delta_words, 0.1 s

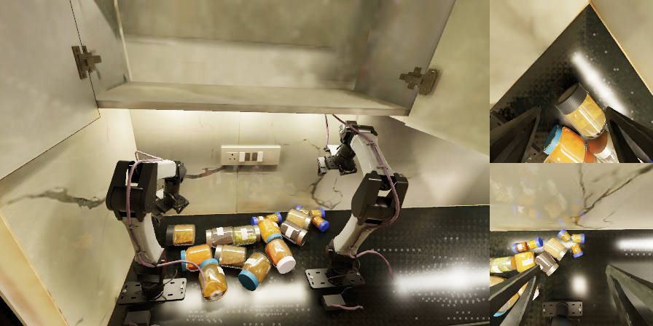R 380 442 778, -4 89 46, 99 -1 10, 90. L -276 632 686, -19 98 5, 58 7 81, 89. Camera 758, 3 47 88, 100 -6 0

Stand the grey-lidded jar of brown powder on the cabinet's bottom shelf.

L left 5 down 6 near 12 tipaway 2 ccw 28 tipleft 4 open 1
